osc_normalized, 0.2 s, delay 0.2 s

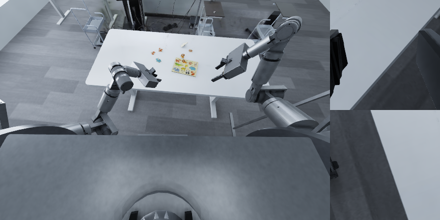R 521 -316 260, 17 39 -91, 92 -39 0, 96. L 538 40 189, 42 -57 -71, -80 -60 0, 40. Base. Head 0 68. Camera 63 0 765, 39 -2 -92, 1 -100 2

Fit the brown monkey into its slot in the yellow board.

[0.000, 0.000, 0.000, 0.000, 0.000, 0.000, -1.00, 0.000, 0.000, 0.000, 0.000, 0.000, 0.000, 0.16, 0.063, -0.006, 0.007, 0.000, 0.000]
